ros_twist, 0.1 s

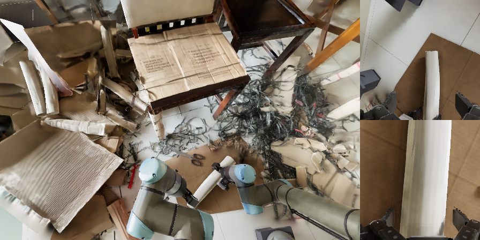R 365 -79 36, 2 8 -100, 75 65 7, 87. L 309 145 265, -33 -39 -86, 69 51 -51, 87. Camera 395 207 980, 34 -9 -94, -12 -99 5

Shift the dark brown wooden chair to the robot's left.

right_twist: {linear: {x: 0.000, y: 0.000, z: 0.044}, angular: {x: 0.00, y: 0.00, z: 0.00}}
right_gripper: {position: 0.088}
left_twist: {linear: {x: 0.000, y: 0.000, z: 0.000}, angular: {x: 0.00, y: 0.00, z: 0.00}}
left_gripper: {position: 0.088}
